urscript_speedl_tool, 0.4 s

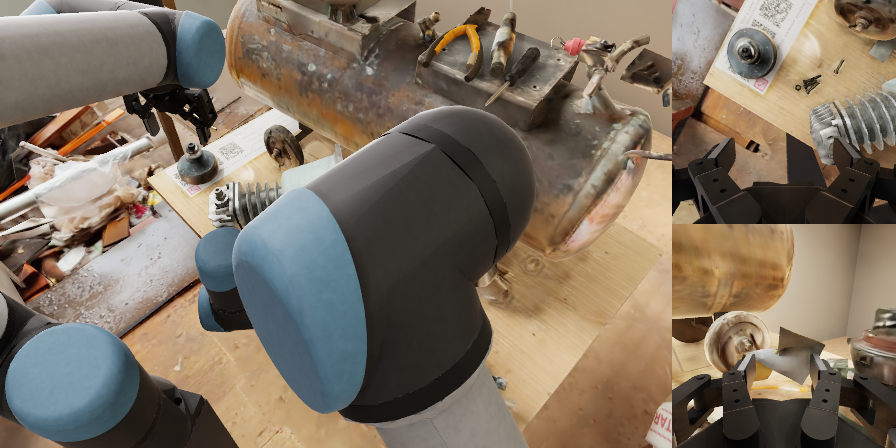R 92 657 376, 100 1 7, 7 -4 -100, 48. L -268 539 616, 1 100 -1, 97 -1 -25, 85. Camera 729, -1 79 62, 100 1 0

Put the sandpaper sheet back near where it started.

speedl(in_tool([-0.023, 0.000, -0.030, 0.00, -0.03, 0.01]), a=5) # right
rq_move(140) # right
speedl(in_tool([0.000, 0.000, 0.000, 0.00, 0.00, 0.00]), a=5) # left
rq_move(0) # left
